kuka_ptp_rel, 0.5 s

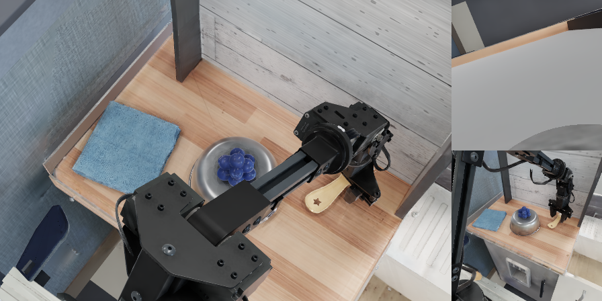R joints -8 32 0 2 54 7, 392 -56 30, 2 -1 -100, -29 -96 0, 39. Camera 80 -107 779, 32 23 -92, 58 -81 0

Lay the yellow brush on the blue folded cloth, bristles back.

PTP_REL {A1 -0.15, A2 1.00, A3 -0.03, A4 0.46, A5 -1.37, A6 0.00}
GRIP(37.9)
